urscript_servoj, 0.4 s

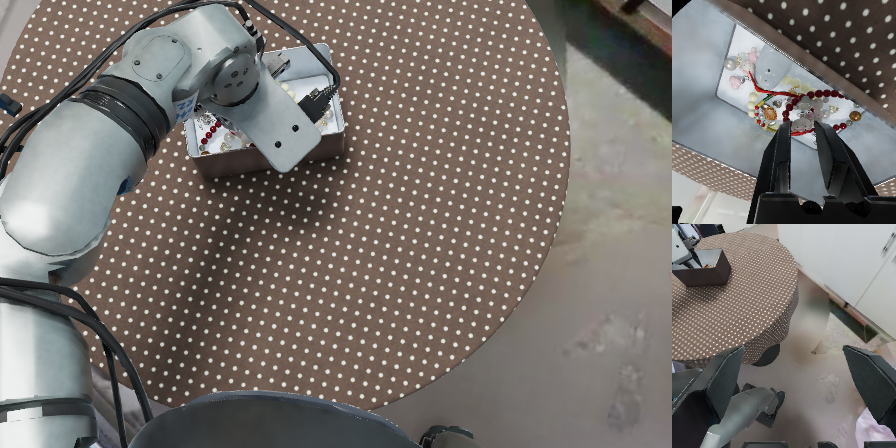R joints 20 -36 -72 -47 25 74 80, 156 -277 192, 75 35 -56, 36 -93 -10, 82. L joints -90 37 -98 51 -4 -21 -62, 371 140 43, 11 0 -99, -78 61 -8, 17. Camera 103 7 718, 25 4 -97, 16 -99 0
servoj([0.3518, -0.6231, -1.2631, -0.8278, 0.4379, 1.2948, 1.3988]) # right
rq_move(0) # right
servoj([-1.5778, 0.6392, -1.7104, 0.8945, -0.0702, -0.3730, -1.0866]) # left
rq_move(201) # left

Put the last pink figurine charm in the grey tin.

servoj([-1.5889, 0.6276, -1.7049, 0.9159, -0.0707, -0.3833, -1.0805]) # left
rq_move(154) # left
